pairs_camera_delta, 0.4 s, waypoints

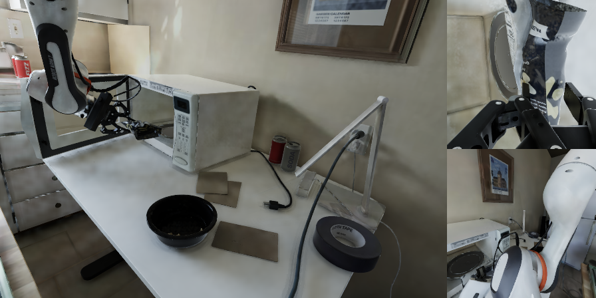R -377 -96 987, 60 31 74, -46 89 0, 44. Camera 454, 10 -92 -37

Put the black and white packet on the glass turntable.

position x=+21 y=-11 z=+53 rotation rx=+0.0 ry=+0.3 rz=+0.3 grip=-40
